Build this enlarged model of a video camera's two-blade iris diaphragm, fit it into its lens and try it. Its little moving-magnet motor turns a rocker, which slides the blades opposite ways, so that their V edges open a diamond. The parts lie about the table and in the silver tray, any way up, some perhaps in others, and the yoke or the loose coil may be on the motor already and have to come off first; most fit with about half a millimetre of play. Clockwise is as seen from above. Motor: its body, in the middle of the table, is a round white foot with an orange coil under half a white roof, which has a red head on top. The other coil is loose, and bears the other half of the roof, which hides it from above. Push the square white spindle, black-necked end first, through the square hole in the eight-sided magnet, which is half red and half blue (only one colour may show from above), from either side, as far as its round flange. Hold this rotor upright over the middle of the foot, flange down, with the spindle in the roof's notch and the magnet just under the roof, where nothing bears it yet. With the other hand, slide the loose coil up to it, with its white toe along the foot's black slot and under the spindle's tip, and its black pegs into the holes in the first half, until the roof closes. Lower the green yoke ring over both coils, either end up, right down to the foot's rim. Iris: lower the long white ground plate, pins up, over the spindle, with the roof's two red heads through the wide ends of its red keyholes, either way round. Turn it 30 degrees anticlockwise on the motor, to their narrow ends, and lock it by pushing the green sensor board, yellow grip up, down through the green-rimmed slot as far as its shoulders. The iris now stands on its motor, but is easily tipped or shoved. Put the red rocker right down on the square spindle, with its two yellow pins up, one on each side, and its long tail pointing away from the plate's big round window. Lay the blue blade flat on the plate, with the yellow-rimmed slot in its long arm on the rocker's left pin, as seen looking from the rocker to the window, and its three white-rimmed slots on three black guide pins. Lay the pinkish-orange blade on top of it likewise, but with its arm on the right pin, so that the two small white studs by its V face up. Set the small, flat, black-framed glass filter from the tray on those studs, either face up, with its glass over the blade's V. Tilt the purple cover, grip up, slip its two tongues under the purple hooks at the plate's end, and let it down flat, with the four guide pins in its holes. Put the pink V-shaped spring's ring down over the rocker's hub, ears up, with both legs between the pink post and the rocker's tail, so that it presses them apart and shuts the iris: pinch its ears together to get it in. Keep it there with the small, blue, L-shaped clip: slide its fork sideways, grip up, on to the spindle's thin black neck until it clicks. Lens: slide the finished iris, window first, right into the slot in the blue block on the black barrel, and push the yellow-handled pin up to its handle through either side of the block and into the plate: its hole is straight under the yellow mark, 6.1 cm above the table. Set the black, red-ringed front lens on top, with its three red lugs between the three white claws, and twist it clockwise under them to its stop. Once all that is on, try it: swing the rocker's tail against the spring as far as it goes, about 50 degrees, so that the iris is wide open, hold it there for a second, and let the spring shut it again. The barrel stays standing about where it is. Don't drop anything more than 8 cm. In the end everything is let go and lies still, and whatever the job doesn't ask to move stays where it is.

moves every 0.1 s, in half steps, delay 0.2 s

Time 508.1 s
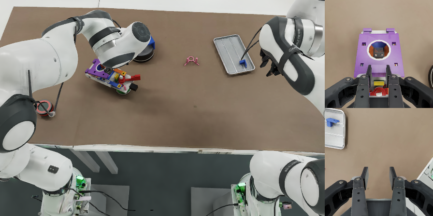C564 R603701386499600501539501408040e598621266 L447727406455587522544500590026e412619304

L497516503
L497516503
L497514503
L499512504
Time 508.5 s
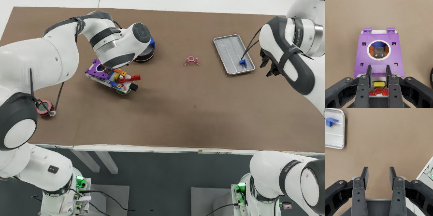C564 R603700386499600501539501408040e598621266 L446729406454586521544501590026e413619305

L500510503
L501508504
L501506504
L501504504
